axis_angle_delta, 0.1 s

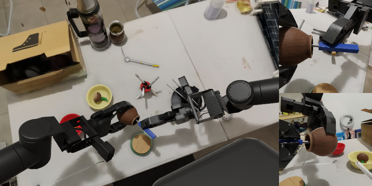R 259 10 170, 7 96 -26, -13 -25 -96, 12. L 325 51 142, 16 -82 -55, -49 42 -76, 80. Camera 166 63 862, 30 -10 -95, -32 -95 0

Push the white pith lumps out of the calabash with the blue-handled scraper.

right position: -0.1 -0.1 -0.1; rotation: 0.54 -0.79 0.27 5.2; gripper: 0.0
left position: 0.0 0.0 0.0; rotation: 0.83 0.48 -0.29 0.1; gripper: 3.8
